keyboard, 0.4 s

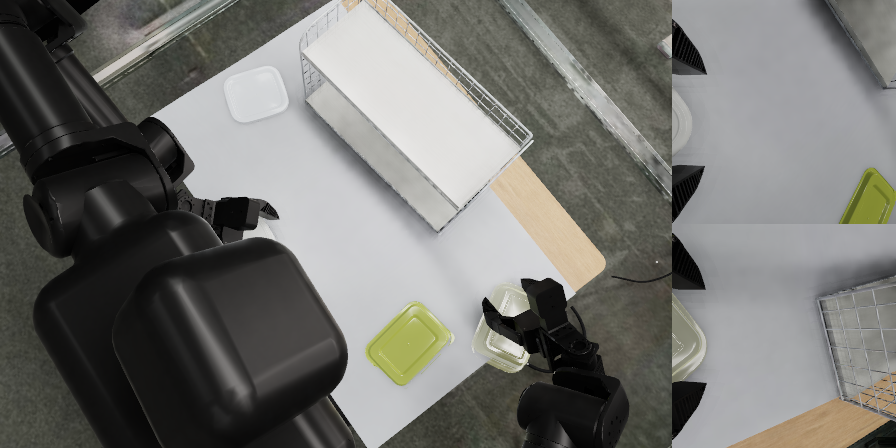R 318 1063 92, -27 79 55, 90 0 44, 74. L -122 1054 194, 62 79 -7, -11 0 -99, 73. Camera 1098, 0 98 21, 100 0 0

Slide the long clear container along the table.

R> d5 s4 x1 L> a11 w1 x1
